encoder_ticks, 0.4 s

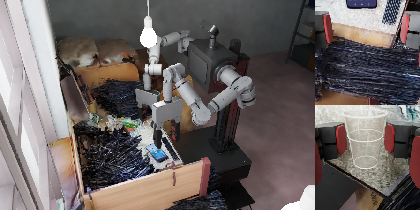R joints -4 110 152 47 107 -69 -153, 419 -66 23, -2 -1 -100, 60 -80 0, 62. L joints -157 -80 139 -94 -64 126 12, 435 318 167, 0 3 -100, -99 -14 0, 106. Camera 922 1469 1288, -29 -77 -56, -94 35 0
2004,3303,3774,2579,3269,1263,303,62,262,1142,3631,981,1321,3486,2189,106

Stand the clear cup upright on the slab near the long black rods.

2003,3302,3775,2579,3267,1262,303,51,262,1142,3631,981,1321,3486,2189,106
